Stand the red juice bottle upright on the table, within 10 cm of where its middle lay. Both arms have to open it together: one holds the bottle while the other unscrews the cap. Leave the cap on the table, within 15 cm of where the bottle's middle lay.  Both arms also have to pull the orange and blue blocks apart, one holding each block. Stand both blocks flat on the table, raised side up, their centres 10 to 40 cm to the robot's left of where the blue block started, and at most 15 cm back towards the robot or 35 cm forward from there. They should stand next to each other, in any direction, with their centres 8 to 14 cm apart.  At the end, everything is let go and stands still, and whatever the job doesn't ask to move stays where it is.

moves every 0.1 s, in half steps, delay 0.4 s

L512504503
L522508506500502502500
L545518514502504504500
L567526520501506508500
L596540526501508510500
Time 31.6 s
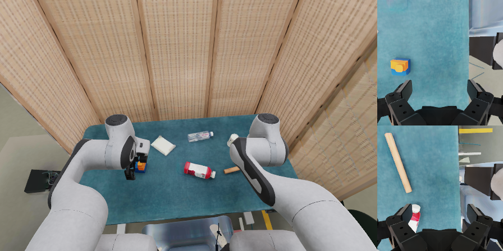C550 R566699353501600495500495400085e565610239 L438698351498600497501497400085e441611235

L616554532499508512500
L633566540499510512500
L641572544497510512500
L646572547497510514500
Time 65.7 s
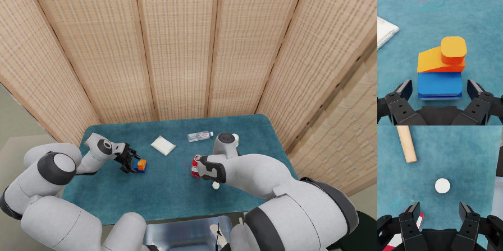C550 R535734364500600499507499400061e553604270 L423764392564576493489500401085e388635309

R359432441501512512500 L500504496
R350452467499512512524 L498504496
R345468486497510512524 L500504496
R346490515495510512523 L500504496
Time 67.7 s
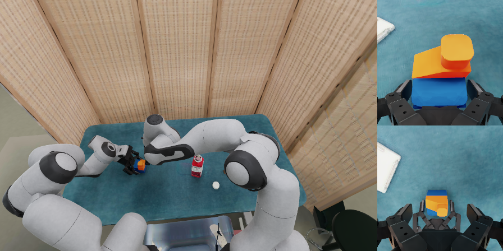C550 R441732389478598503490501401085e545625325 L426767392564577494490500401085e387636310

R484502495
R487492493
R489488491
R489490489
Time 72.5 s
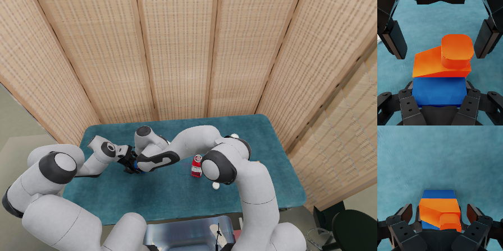C550 R431756390483598502491500400085e532642334 L426767391564576494490500400061e387636310

R479514508499500506500
R479516506499500506500
R481516506
R482518504
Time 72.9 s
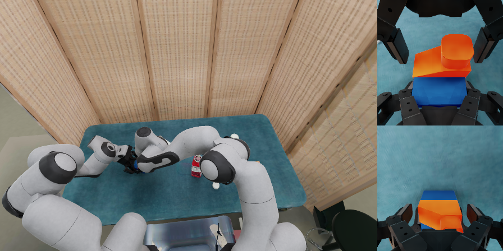C550 R430757390482598502491500400085e531643334 L426767391564576494490500400061e387636310

R482518504
R482518504
R481518506
R481518506
R482516504
R484512505
R486510505
R486508505
R486508505
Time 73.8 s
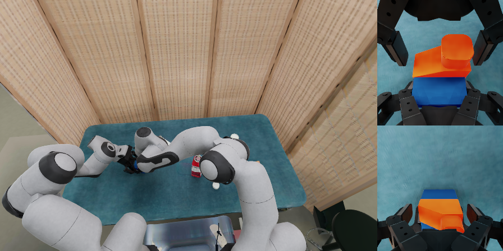C550 R430758391482598502491500400085e531643335 L426767391564576494490500400061e387636310

R488508503
R490508503
R494504501
hold
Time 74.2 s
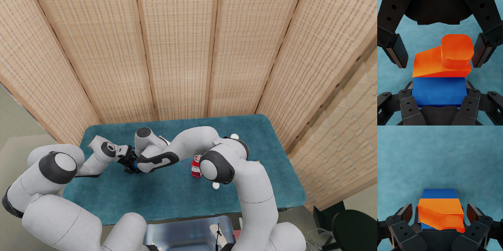C550 R429758391481598502490500400085e531644335 L426767391564576494490500400061e387636310

hold
hold
hold
hold
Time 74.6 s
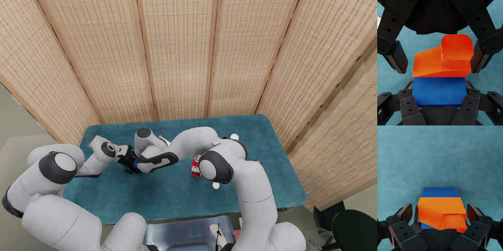C550 R428759391480598502490500400085e530645336 L426767391564576494490500400061e387636310

R500498498500500500460
R500498498500500500460
R500500498500500500460
R500500498500500500460
R502500500500500500460
R502500500500500500460
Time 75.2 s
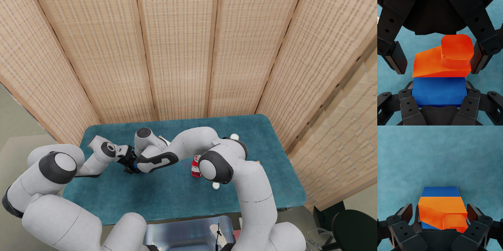C550 R428759391480598502490500400069e530646336 L426767391564576494490500400061e387636310

R502500500500500500460
hold
hold
hold
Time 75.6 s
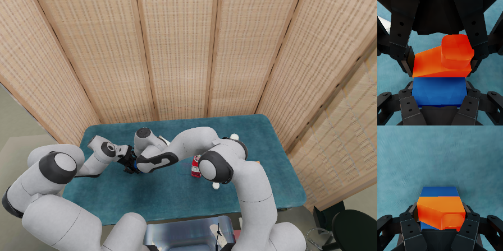C550 R427759391480598502490500400060e530645335 L425767392564577494490500400061e387636310

hold
R502488500
R502476500
R502452500
R502428500
R502404500
R502384500
R504390498
R513414493
R517456487494500497490
R518488483492500497490
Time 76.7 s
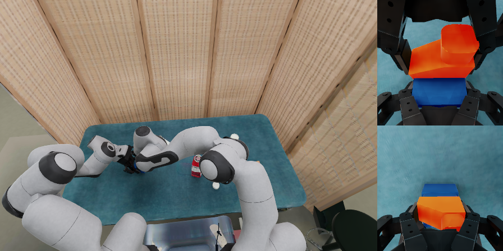C550 R426752392479598503491501400060e531643334 L426767391564576494490500400061e387636310

R516510481492500497490
R516518481492500499490
R514518483492500499490
R511512485492500499490
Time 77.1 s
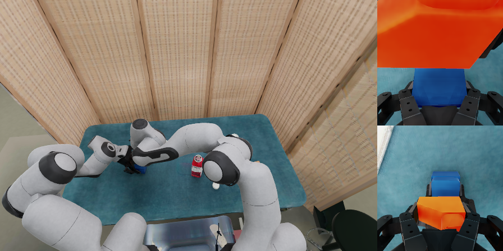C550 R426742394479598505490503401060e533638332 L426767391564576494490500400061e387636310

R509506487494500499490
R509502487494500501490
R509500489
R509500489
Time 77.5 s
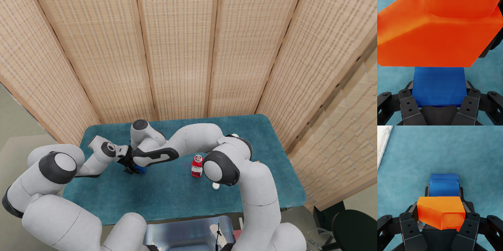C550 R426744393480598504490502401060e533638332 L426767391564576494490500400061e387636310

R509500489
R509500489
R509500489
R509500489
R509500491
R506496495
R505494494
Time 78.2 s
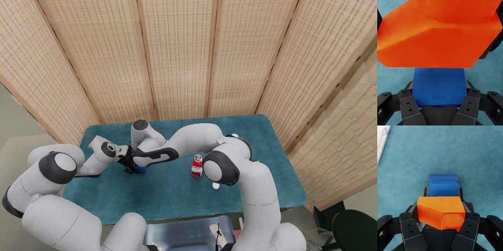C550 R427744392479598503489501401060e533639332 L426767391564576494490500400061e387636310

R502494496
R502494496
R502494496
R502494496
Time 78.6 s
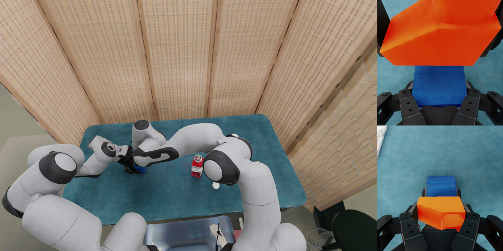C550 R427745392479598502489500401060e533639332 L425767391564576494490500400061e387636310

R502494496
R502494496
R504494496
R504494496
R504494496
R504496498
R504496498
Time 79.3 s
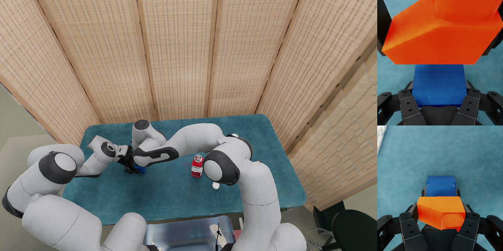C550 R427745392479598501490499401060e533639332 L425767391564576494490500400061e387636310

R504498500
hold
R495498494 L494492497
R487498485 L486482495
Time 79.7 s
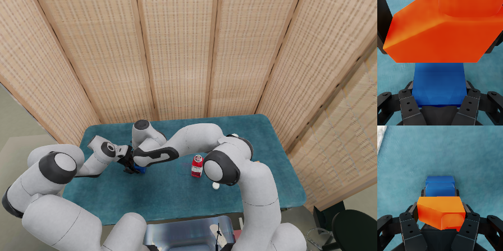C550 R427744391479598502490499400060e533638332 L425767391564576494490500400061e387636309

R469498469 L469464491
R452498454 L453446484
R435500440 L434438470
R425500435 L421436461
R429500444 L429444460
R428502450502506498490 L430460454
R428502456502506498490 L432472450
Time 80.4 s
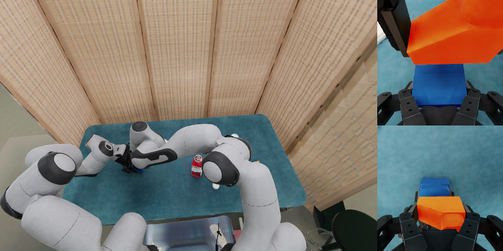C550 R423744386479598501493499400060e531638330 L420763391564577494490501401061e388634307

R423504457502508498490 L428482448
R438506471502508498490 L446488457
R438516473500508496490 L442488457
R436524472500508496490 L438488454
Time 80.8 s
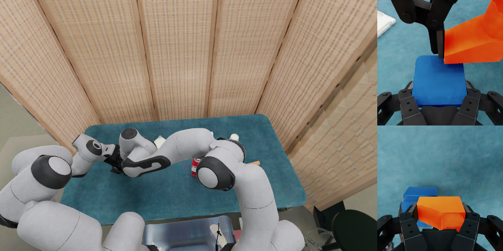C550 R413744375478598500494499400060e525638327 L408758386563578494490501401061e388630302

R431530468500508496490 L426488449
R442530477500508496490 L440488457
R449540482500506496490 L434488452
R457550488502506496490 L432488450
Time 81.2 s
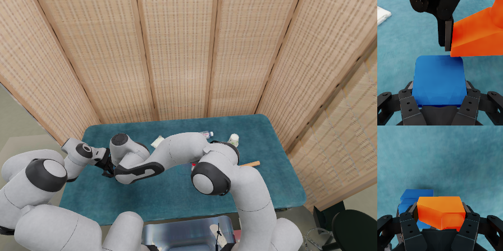C550 R405743367478598501494500400060e521639324 L398758380564577495491501400061e386630298

R459560492502508496490 L424488445
R464552499502508496490 L440488455
R466560503504506498490 L436490452
R469568507504506498490 L434492450
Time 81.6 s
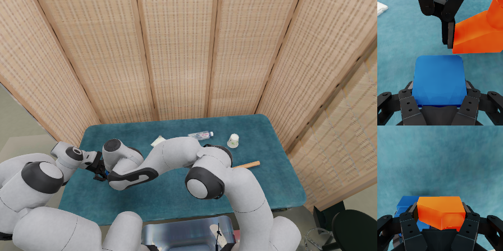C550 R399747361478598500494498400060e516643323 L388757375564576496491502400061e385630295

R473566512506506499490 L440494455
R475568514506506499490 L445508459
R477564514506506499490 L455520466
R477554514506508499490 L468526475
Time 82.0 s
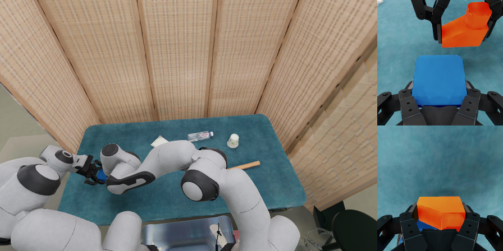C550 R396753359479598499493497400060e513647323 L378757369564577495491501400061e384630293

R479548514506506499490 L483534484
R479544514506506499490 L493538493
R479540514508506499490 L496538498
R481532514508506501490 L498532502
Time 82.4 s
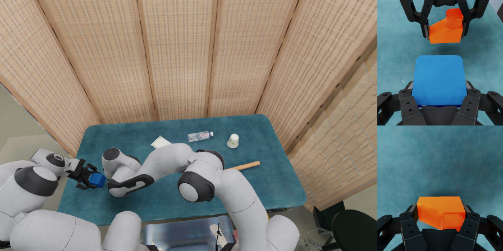C550 R396762359479598498493497400060e510652324 L369758363562578495491501400061e382631292

R481532512506506501490 L496530504
R481530512506506499490 L496528504
R483530513506506499490 L496526504
R481530512506506499490 L496528504
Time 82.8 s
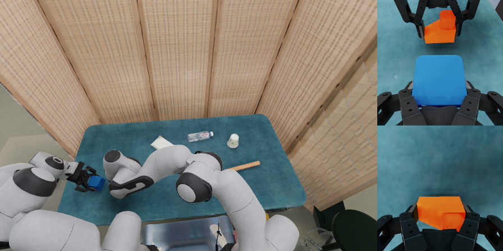C550 R396766359479598499493497400060e509654324 L369762362564577494491500400061e381633292

R481532512506506499490 L496530504
R481530510506506499490 L496528504
R481526510506506499490 L496522504
R481522510508506499490 L498518504
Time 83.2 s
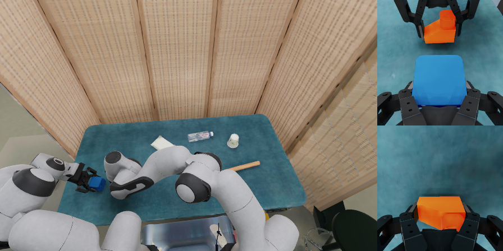C550 R396768359479598498493497400060e509656324 L369764362564577495491500400061e379635292

R483522511506506499490 L496514504
R483522511506504499490 L496512504
R485522511506504499490 L496512502
R485522511506504499490 L496512502
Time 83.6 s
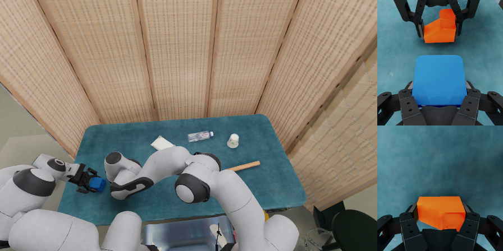C550 R395769359479598498493497400060e508656324 L369766362564577494491500400061e379636293

R485522511506504499490 L498512502
R485522511506504499490 L498512502
R485522511506504499490 L498512502
R485520509504504498490 L498512502
R489520507 L498512502
R496520504 L498512502
R502520502 L498508502
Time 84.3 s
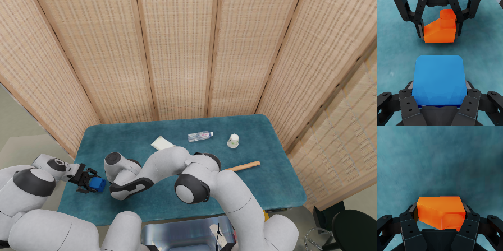C550 R395769360479598500492499400060e508657324 L369766362564577495491501400061e378636293

R504520500 L498506502
R506520501 L498506502
R506520501 L498506502
R506520501 L498506502
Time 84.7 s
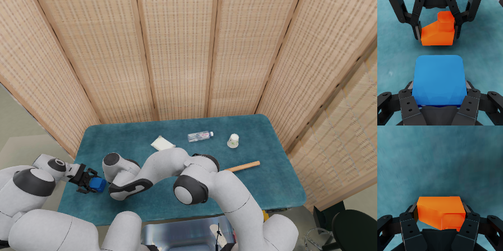C550 R393769360478598501491500400060e507658324 L369767362564576494490500400061e378637293

R506520501 L498506502
R506520501 L498506502
R506520501 L498506502
R506520501 L500504502
R506520501 L500504500
R506520501 L500504500
R504510500500502496525 L500500500500500500524
R502502500500502496525 L500494500500500500524
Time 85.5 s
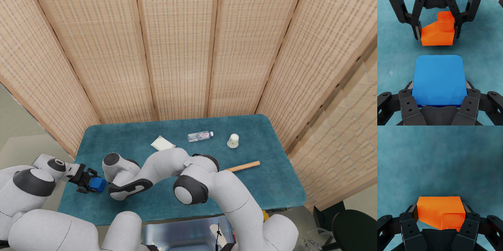C550 R393769360478598501491500400060e507659324 L368767362564576494490500401061e378637293

R502502500500502496525 L500494500500500500524
R502500500500502496519 L500494500500500500519
R502494502500502498507 L502492498498500500507
R502490504 L502490498
R504478504 L498482498
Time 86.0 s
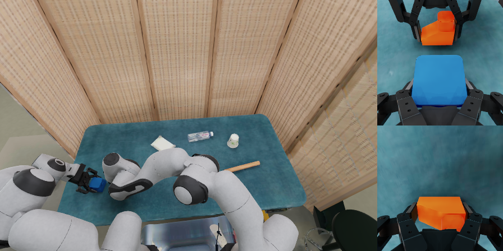C550 R393770360479598501491499400078e507659324 L368767362564576494490501401078e377637293

R506470503 L492476497
R508456503 L484466497
R512442501 L478456496
R516430499 L474448496
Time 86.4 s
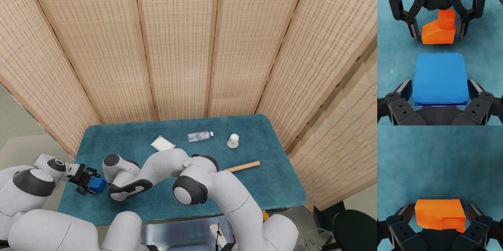C550 R393771360479598501491499400085e507659324 L368767363564576494490501401085e377638293

R522422496 L472444496
R531414491 L468436493
R537410487 L464430493
R542408484496500496500 L462424493
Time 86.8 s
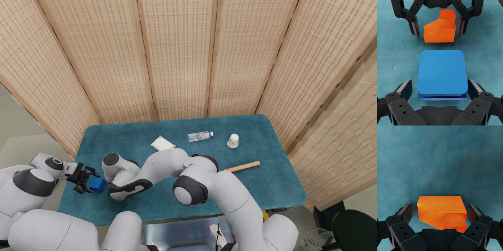C550 R392768361478597502491500400085e507658324 L364765364564577494490501401085e377638293

R546408482494500495500 L462422493
R544422480494502495500 L471428491
R542434478492502495500 L479436490
R538454477492500495500 L493450489
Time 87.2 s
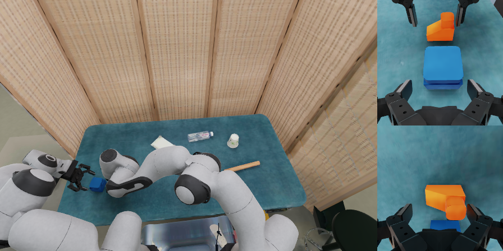C550 R392758363477597504491502400085e509653323 L358759365564576494490501401085e377638293

R534468477492500495500 L503462488
R532478479494500495500 L509468487
R528482480494500495500 L511470487
R528480480494500495500 L511470487
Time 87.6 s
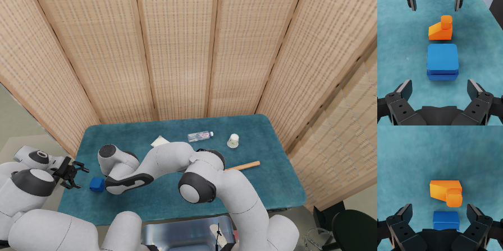C550 R394750363478597505490502400085e511648322 L353753365564576494490501401085e377638293

R526478482494500497500 L511470487
R526478482494500497500 L511470487
R525476484494500497500 L511470487
R525476484494500497500 L509472489
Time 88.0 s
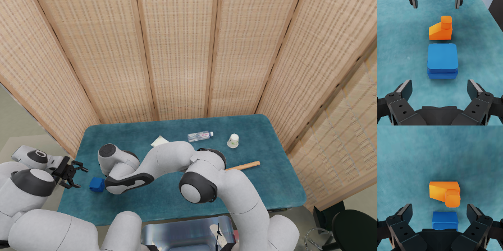C550 R394750362478598504491502400085e512647322 L353753365564576494490501401085e377638293

R525476484494500497500 L509478491
R525476484494500497500 L511488493
R525476484494500497500 L510496495
R523478484494500497500 L512500495
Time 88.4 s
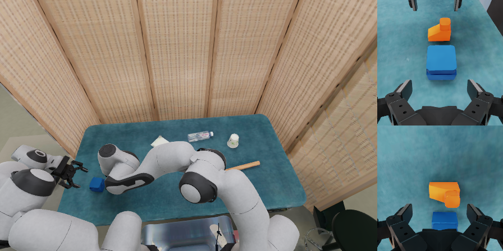C550 R394750362478598504491502400085e512646322 L353751364564576493489500401085e378637293

R521484486 L510500497
R515494489 L510500497
R509502493 L508500499
R505506494 L508500499
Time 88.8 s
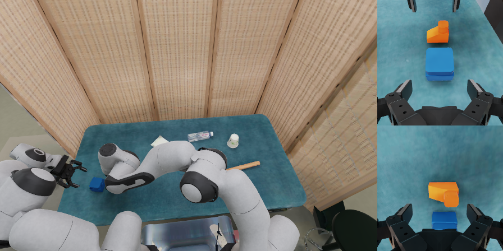C550 R396748361478598503489500401085e513645322 L353749364564577492488499401085e379635293

R501506494 L510500499
R500506496 L510500499
R500504496 L510500499
R498504496 L508500499
